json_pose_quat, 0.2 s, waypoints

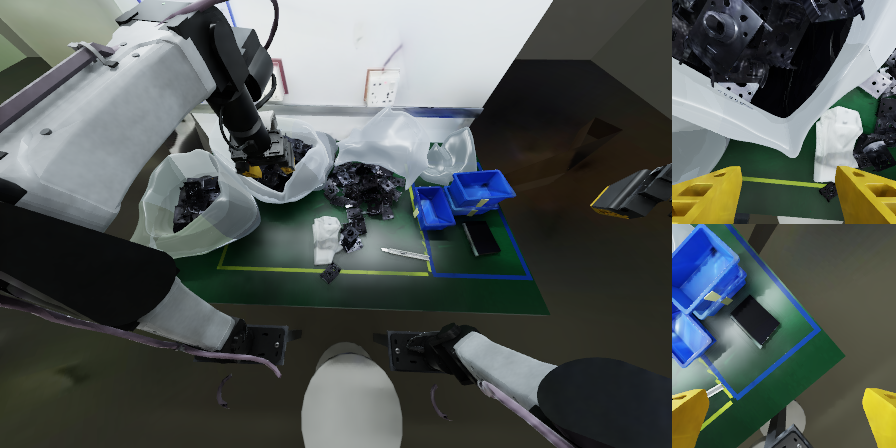R 181 -434 301, 37 -28 -89, -63 -77 -2, 94. L 354 161 216, 18 -1 -98, 15 -99 4, 57. Camera 43 -1 536, 48 3 -88, 4 -100 -1
{"right": {"position": [0.181, -0.434, 0.301], "rotation": [0.071, 0.914, -0.329, 0.226], "gripper": 0.094}, "left": {"position": [0.354, 0.161, 0.216], "rotation": [0.011, 0.993, 0.076, 0.092], "gripper": 0.057}}

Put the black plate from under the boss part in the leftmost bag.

{"right": {"position": [0.181, -0.435, 0.302], "rotation": [0.072, 0.914, -0.330, 0.226]}, "left": {"position": [0.360, 0.104, 0.201], "rotation": [0.015, 0.992, 0.086, 0.097]}}
